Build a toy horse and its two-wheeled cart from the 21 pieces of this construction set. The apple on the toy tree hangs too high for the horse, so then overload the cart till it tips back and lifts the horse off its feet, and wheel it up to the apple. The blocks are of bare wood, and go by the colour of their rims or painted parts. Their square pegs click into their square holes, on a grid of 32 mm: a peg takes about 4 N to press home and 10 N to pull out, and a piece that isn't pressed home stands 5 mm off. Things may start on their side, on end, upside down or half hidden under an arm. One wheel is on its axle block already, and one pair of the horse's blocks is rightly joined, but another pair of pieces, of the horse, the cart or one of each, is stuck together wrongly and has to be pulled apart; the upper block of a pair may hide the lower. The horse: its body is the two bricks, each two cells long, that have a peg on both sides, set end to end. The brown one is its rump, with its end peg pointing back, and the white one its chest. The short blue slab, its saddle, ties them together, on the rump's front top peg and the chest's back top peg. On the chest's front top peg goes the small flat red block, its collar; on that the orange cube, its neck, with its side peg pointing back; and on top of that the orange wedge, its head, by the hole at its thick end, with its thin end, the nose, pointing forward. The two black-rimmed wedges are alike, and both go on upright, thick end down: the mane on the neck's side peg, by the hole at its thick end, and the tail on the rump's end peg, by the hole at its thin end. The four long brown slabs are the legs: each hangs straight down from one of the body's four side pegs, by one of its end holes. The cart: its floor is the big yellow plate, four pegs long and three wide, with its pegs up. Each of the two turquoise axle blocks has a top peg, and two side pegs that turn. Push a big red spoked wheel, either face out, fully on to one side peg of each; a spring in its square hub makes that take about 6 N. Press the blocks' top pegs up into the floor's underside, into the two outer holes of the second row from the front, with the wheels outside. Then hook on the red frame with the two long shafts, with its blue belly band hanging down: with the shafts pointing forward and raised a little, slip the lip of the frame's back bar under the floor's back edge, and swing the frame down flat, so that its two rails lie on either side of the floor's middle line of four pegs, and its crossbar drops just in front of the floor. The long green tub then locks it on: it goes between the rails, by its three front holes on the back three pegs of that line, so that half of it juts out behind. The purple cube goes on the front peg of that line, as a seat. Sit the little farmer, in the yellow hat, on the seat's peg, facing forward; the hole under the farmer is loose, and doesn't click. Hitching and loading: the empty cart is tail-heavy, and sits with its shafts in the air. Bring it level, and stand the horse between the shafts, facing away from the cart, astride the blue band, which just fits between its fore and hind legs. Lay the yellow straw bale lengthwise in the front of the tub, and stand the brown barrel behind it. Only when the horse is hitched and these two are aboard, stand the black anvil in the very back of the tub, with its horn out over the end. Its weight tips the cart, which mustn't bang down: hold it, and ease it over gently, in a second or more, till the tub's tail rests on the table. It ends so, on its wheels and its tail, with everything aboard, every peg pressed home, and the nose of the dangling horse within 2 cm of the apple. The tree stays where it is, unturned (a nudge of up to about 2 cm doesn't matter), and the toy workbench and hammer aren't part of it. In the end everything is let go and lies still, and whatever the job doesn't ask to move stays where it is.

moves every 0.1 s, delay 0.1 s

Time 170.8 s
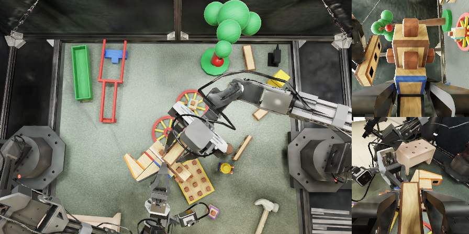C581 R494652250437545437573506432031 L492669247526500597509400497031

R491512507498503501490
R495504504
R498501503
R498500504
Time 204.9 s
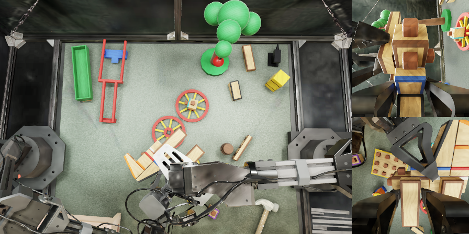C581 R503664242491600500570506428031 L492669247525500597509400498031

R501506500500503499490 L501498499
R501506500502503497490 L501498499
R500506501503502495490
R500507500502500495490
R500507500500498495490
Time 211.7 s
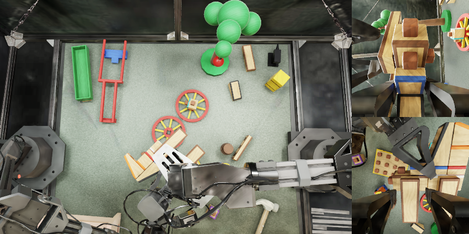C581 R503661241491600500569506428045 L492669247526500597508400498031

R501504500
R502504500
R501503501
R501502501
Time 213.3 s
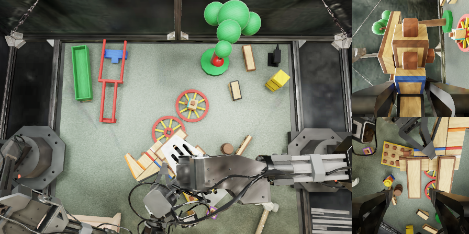C581 R512648244498600497564499423057 L492668247526500597508400498031

R571496489491531479500
R565516488494534477500
R559525490497536478500
R550533495501537481500
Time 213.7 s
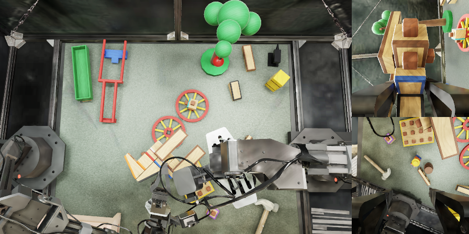C581 R537649241521596484520479404057 L492668247526500597508400498031

R545537499503538483500
R538543505506539486500
R533546510509540488500
R528550518512540492500
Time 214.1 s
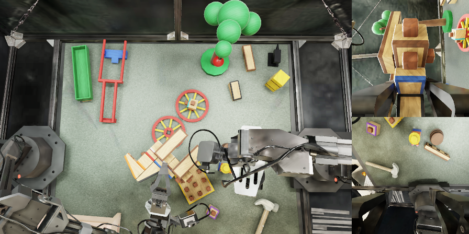C581 R551664243529593478468487406057 L492668247526500597508400497031

R524551523514540494500
R519553533516539498500
R515554541518538501500
R510551552520536506500
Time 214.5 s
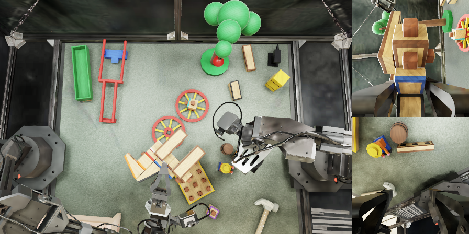C581 R557682253521596483426504432057 L492668247526500597508400497031

R506548559521533508500
R499540567521528511500
R495534570521523512500
R490526570518516511500
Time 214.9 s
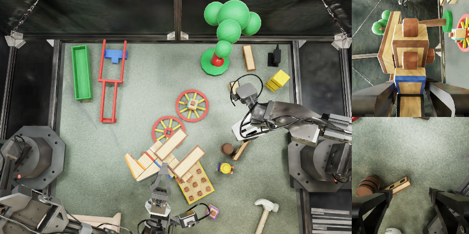C581 R557695276505600504406505466057 L492668247526500597508400497031

R487521568515511509500
R487516558511506506500
R484511550508504505500
R486515534505501502500
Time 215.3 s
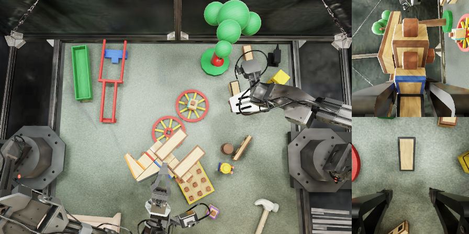C581 R554701296496598518403501477057 L492668247526500597508400497031

R490520522
R494515511
R496507506
R497503504
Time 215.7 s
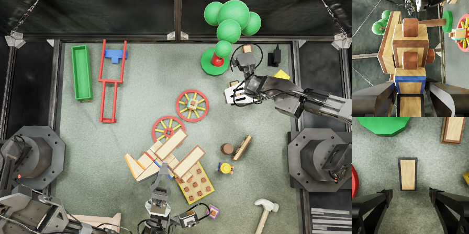C581 R552705301496598520403501477057 L492668247526500597508400497031

R498502503
R498502503
R497501503
R498501503
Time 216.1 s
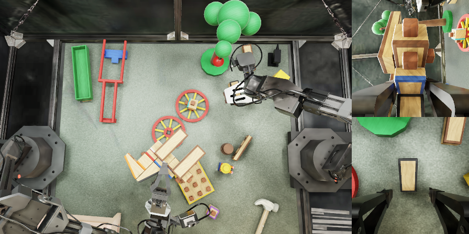C581 R552706301496598520403501476057 L492668247526500597508400497031

R499500502
hold
hold
hold
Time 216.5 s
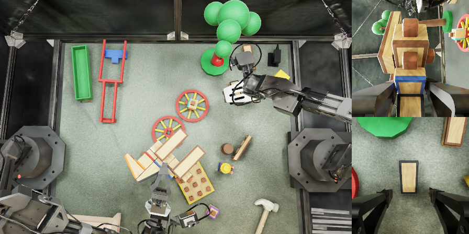C581 R551706302496598520403501477057 L492668247526500597508400497031

hold
R500505500500501501500
R499509500
R501513500
R503513498
R504510497
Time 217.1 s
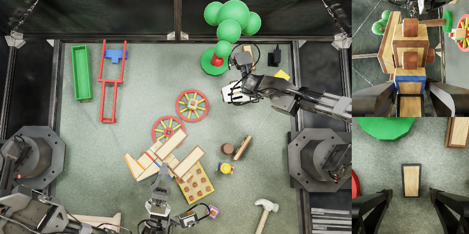C581 R550708303494598521403499478057 L492668247526500597508400497031

R505510497
R505511497
R505511496
R506510496
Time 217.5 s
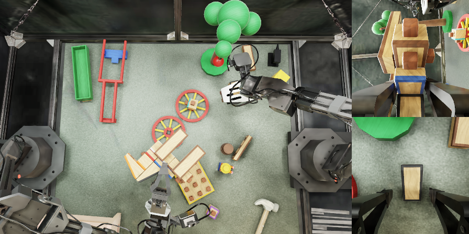C581 R550711303494598521403499478057 L492668247526500597508400497031

R505509496
R505507496
R505505496
R506504496
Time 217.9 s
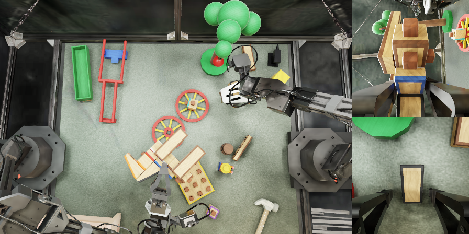C581 R550712303494598521403499478057 L492668247526500597508400497031

R505503496
R504502497
R503502498
hold
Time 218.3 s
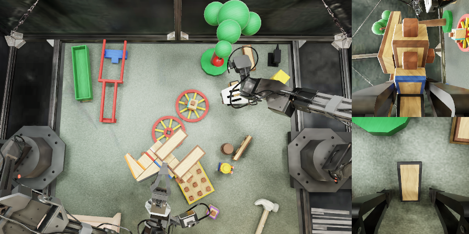C581 R551713302495598521403500478057 L492668247526500597508400497031

hold
hold
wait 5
R500500500500500500460
R499499500500500500460
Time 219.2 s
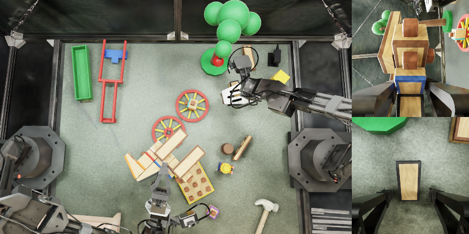C581 R551713302495598520403500478044 L492668247526500597508400497031

R499499500500500500460
R500500500500500500470
R499499500500500500470
R500500500500500500470
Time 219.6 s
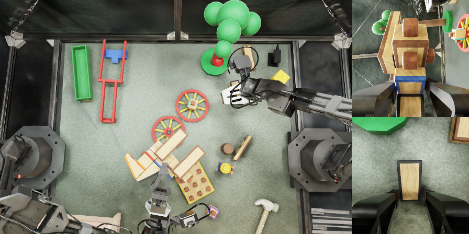C581 R551713302495598520403500478031 L492668247526500597508400497031

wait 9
R499491500 L500502502495499492490
R499482500 L500503503490498485490
R502474498 L500506504484496477490
R504469496 L502507505480493471490
R511469487501499500490 L503506506477491467490
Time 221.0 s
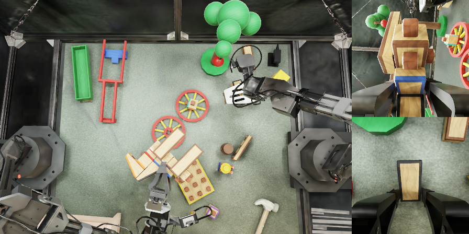C581 R553708301496598520402501478031 L492672247524507597490401509031

R520472478501500499490 L504504506477489465490
R528472465501502497490 L505503503477488465490
R529470456501504497490 L505503501477488466490
R512458456502508499490 L506502499477487466490
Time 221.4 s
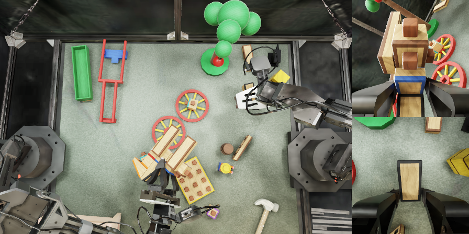C581 R561695291498598522401501483031 L493678247518526595446422532031

R495449461502511500490 L507503498478485466490
R476443468502511503490 L508501497479484467490
R463440474502511505490 L509500496479483468490
R455442475501511506490 L509500496481485472490
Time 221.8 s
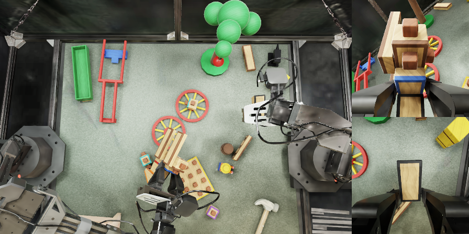C581 R556676280498597524400498500031 L495682246514543589416458534031

R452444474500511506490 L509500496484487476490
R450448471499510506490 L507496497490492485490
R449450469498510507490 L505492499495497493490
R446456464497509507490 L504490501497499496490
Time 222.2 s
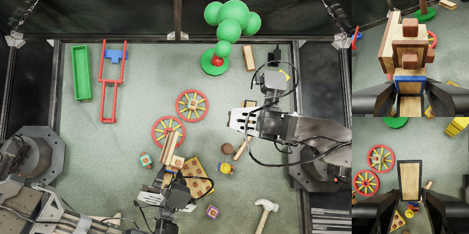C581 R540657271493597524402489515031 L496684244513551585407478528031

R444462460497509507490 L504490501498499497490
R444484459497508505490 L504490501498499497490
R445503459496507505490 L504489502498499497490
R461522473497504502490 L502492502
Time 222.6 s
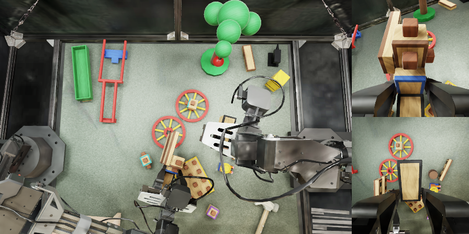C581 R522650259489597521406483528031 L497683244513552584406480528031

R475531484 L501495502
R487522494 L501498500
R495514496
R499506497
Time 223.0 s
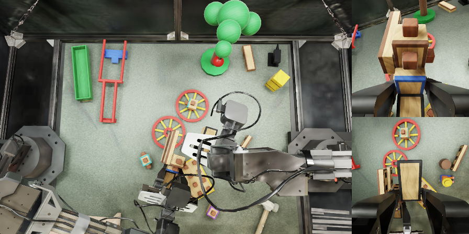C581 R515656256487597519406482530031 L497681244514553584406481527031

R499505497
R499504497
R500503497
R500501498
